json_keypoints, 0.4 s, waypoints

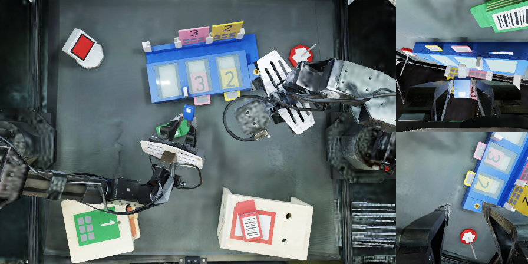R 96 -144 226, 1 26 -97, 85 50 15, 42. L 64 10 108, 76 -34 -56, 26 94 -23, 25. Camera -1 1 853, 5 -2 -100, 0 -100 2
{"right": {"points": [94.9, -175.3, 342.3, 70.0, -159.8, 221.9, 122.9, -128.7, 230.9]}, "left": {"points": [-26.4, 51.4, 175.0, 70.2, 31.3, 103.0, 58.6, -11.0, 113.5]}}

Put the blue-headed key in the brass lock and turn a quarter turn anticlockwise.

{"right": {"points": [94.8, -175.5, 342.4, 70.0, -159.8, 222.0, 122.8, -128.9, 231.1]}, "left": {"points": [-12.1, 21.5, 165.8, 86.9, -39.4, 131.3, 65.6, -66.2, 134.7]}}
